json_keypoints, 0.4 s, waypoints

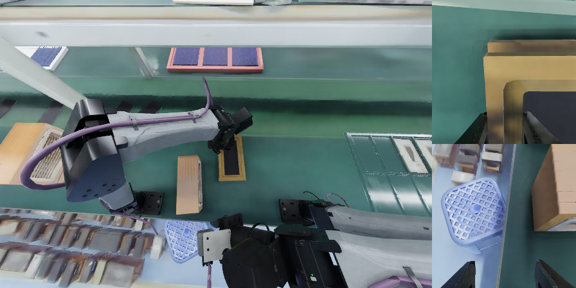R -63 16 136, -9 65 -76, 99 13 0, 40. L 244 7 57, 13 0 -99, 7 -100 1, 22. Camera 57 9 568, 35 4 -94, 5 -100 -2
{"right": {"points": [-52.4, -61.9, 226.4, -92.6, 12.0, 135.6, -33.1, 19.9, 135.6]}, "left": {"points": [227.8, 7.7, 175.5, 245.3, -13.7, 56.8, 242.4, 28.4, 56.3]}}

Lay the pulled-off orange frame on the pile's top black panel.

{"right": {"points": [-52.5, -61.6, 226.2, -93.1, 12.4, 135.7, -33.5, 20.4, 135.5]}, "left": {"points": [227.3, 8.2, 175.3, 243.5, -0.6, 56.3, 242.0, 19.4, 56.3]}}
